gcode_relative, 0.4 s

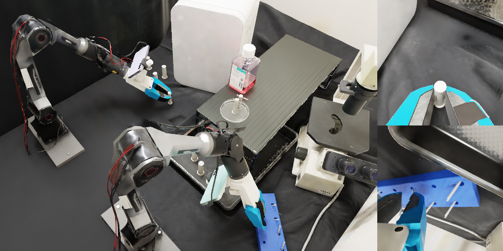R 262 -498 51, 6 -52 -85, 92 37 -16, 15. L 420 80 42, 50 -62 -61, -78 -62 -1, 12. Camera -108 -562 904, 44 44 -79, 71 -71 0

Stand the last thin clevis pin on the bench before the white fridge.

T1 G91 G1 X0.9 Y-5.2 Z-7.6 A0.2 B0.1 C0.1 S14.8
T2 G91 G1 X0.0 Y0.0 Z0.0 A0.0 B0.0 C0.0 S0.0
